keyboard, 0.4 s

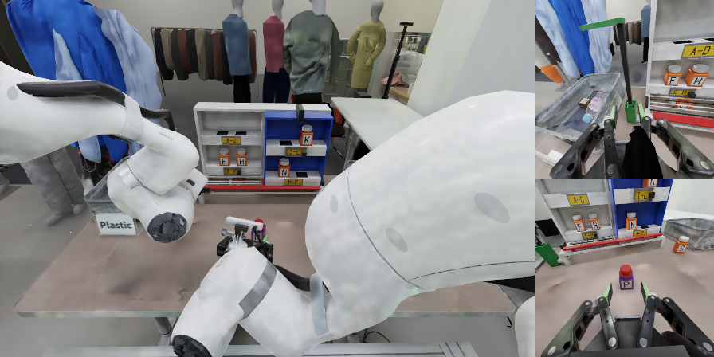R -28 496 447, 21 34 92, 98 0 -22, 63. L -271 418 624, -28 28 92, 96 3 29, 45. Camera 561, 1 55 83, 100 -2 0

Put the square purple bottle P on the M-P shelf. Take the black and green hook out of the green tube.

R> x1 L> d4 f5 w4 i2 q1 l1 x1
